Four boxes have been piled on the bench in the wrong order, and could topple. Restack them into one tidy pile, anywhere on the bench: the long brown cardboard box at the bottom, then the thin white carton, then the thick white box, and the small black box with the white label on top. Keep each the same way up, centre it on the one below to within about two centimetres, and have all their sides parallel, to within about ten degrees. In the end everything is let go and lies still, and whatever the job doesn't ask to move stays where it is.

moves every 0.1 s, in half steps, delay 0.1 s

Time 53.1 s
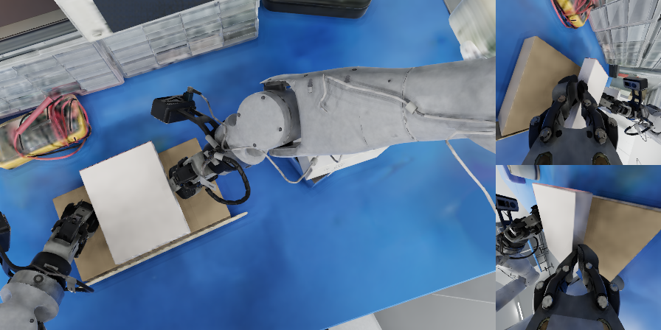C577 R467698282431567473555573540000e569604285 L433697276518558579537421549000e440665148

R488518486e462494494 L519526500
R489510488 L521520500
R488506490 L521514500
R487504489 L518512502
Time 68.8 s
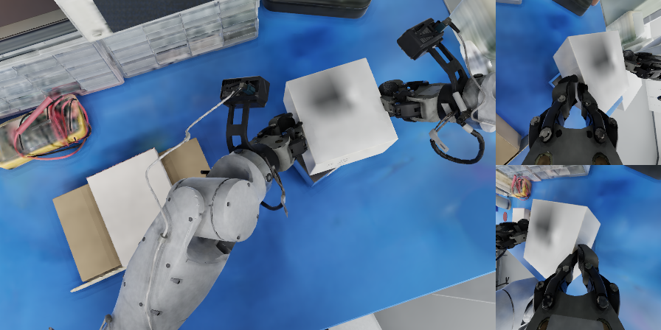C577 R553686317433569528570545555000e629585256 L522686307551561560582444487000e449667203

R480492483499494504500 L521486494501506496500
R480490485499494504500 L523484495503506497500
R480490485498496506500 L523484495503504497500
R480492485498496506500 L521486494503504497500
R480492485498496506500 L521484494504504495500
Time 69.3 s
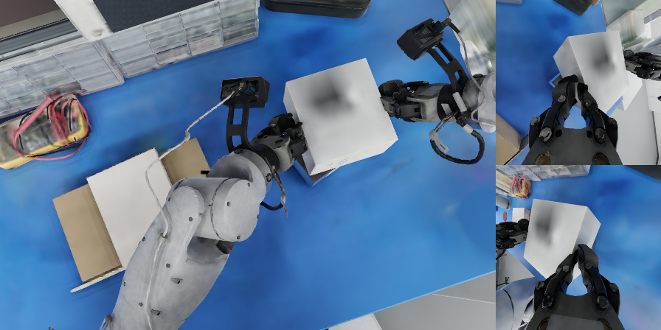C577 R553686317433569528570545556000e629585256 L522686307551561560582445487000e449667203

R459490476499494504500 L502484486502504494500
R441488468499494504500 L482482477501504496500
R424484461498492506500 L465482472
R417484457498492506500 L458482468503502497500
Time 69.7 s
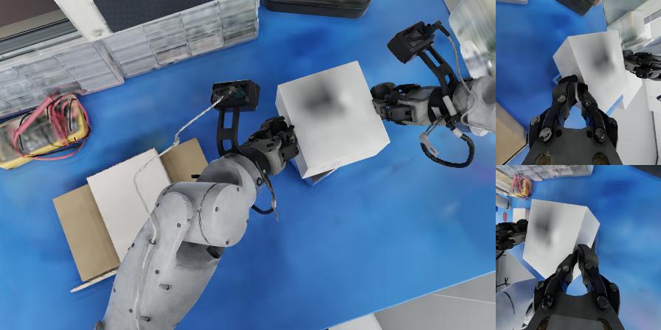C577 R548685315433569529570544556000e628585258 L518685305551561560582444487000e446668200

R415486456498490506500 L456482467
R415486456498490506500 L456482467502502494500
R415486456496492505500 L456482467
R416484454496492505500e478504524 L454484466503502497500
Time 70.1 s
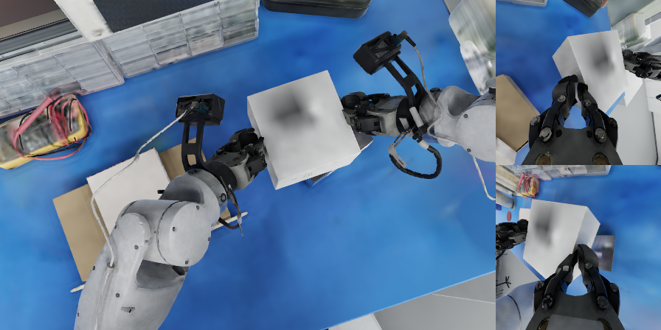C577 R535684310433569527569545557000e623584262 L505684299551561561582444488000e438668192

R416484454499490504500e476506524 L454484466503500497500e479502455
R416484454499490504500 L454484466e483500455
R418484455498492506500 L453484468
R418486455498492506500 L453484468501502496500
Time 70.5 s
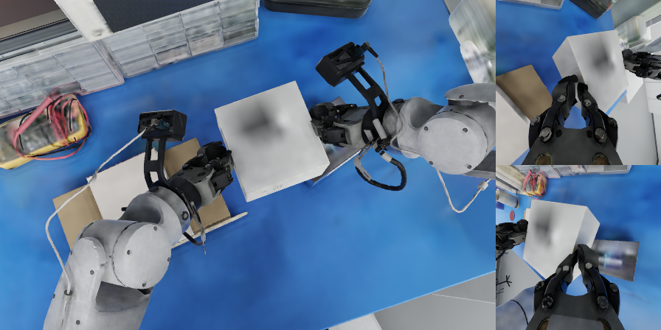C577 R522683305432569526568545558000e618584267 L493683294549560562582444489000e433668183

R418486453499490504500 L454484466
R418486453499490504500 L456484467501500496500
R418484455499490504500 L455484469
R418484453497490503500 L453486468503500499500
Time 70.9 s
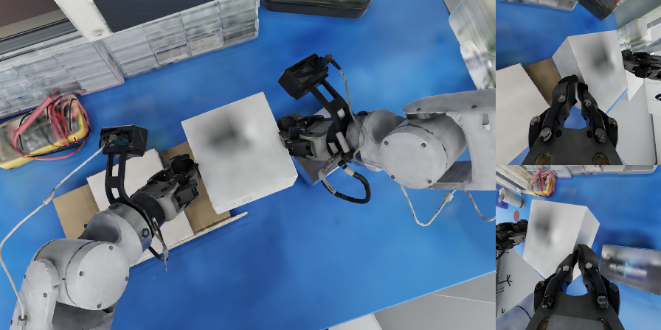C577 R510682300432569525567545559000e609584273 L480682288549561563582444491000e427665175

R418484453498492506500e457512524 L453486468
R420484455498492506500e457514524 L455486469
R420484453499492504500 L455486469501502496500e493490458
R418484455499490504500 L453484468e496490459
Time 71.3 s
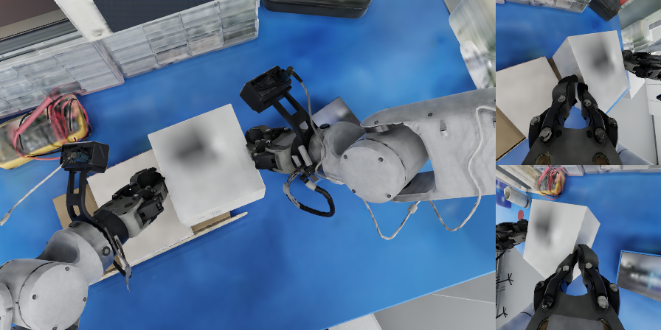C577 R497681295431569524566545560000e600585277 L467681283547561564583445492000e422662167

R417484457498490506500 L453484468501500496500
R419482457498492506500 L455484471
R422484456499492504500 L455486471503500497500
R420484455499490504500 L455488471
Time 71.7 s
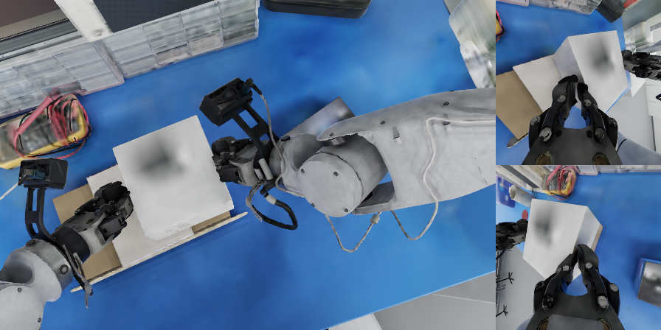C577 R484680290431569522565545561000e590587281 L455679277546561564583444494000e420659159

R420488455499492504500e446520512 L455492471
R427492458499492504500e450522511 L460496473501500496500
R445492463498492506500 L479496481
R455500469498494506500 L490504486
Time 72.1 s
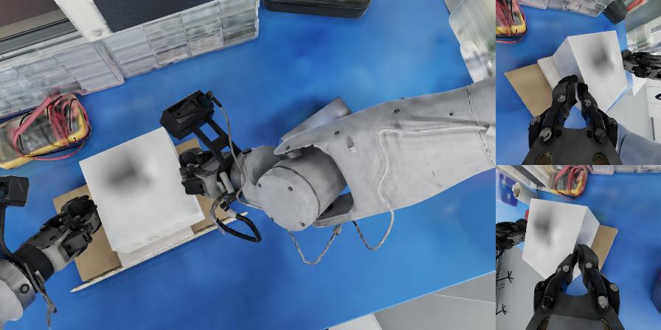C577 R473680286431569521564545563000e580590283 L444679272545561566583444495000e419656153

R461506471498494506500 L493510489
R463506471499494504500 L497512491
R467502473499494504500 L501506492
R473498474497494503500 L504502495
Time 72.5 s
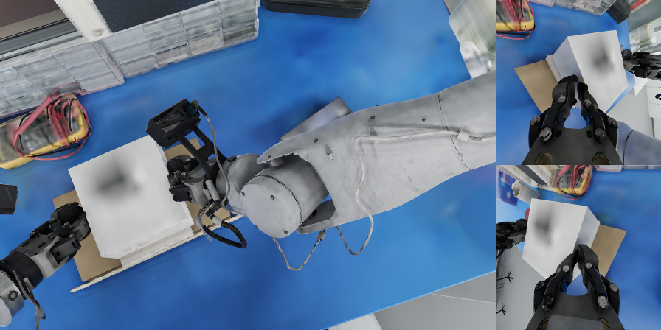C577 R468683284430569521563545563000e575592283 L439682270545561565583444495000e419655150

R478498478496494505500 L511502497
R481498479498496506500e480492498 L515502500
R483500480499496504500e478490497 L517504499
R485502481499494504500 L519506500
